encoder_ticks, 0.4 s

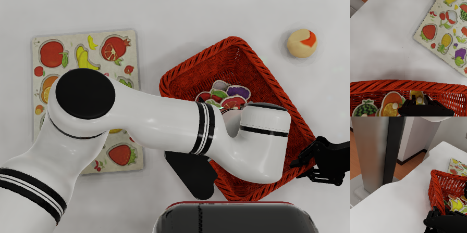R joints 15 76 -125 -72 -65 -73 40, 174 -174 80, -20 72 -67, 81 51 31, 14. L joints -87 -122 -30 -67 -58 84 -45, 271 -3 46, 24 10 -97, 79 56 25, 24. Camera 139 39 851, 17 2 -99, 1 -100 -2
2221,2909,622,1225,1312,1215,2506,14,1060,659,1710,1280,1392,3006,1533,24

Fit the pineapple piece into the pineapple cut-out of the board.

2221,2909,622,1225,1312,1216,2506,10,1053,660,1733,1294,1380,2978,1530,13
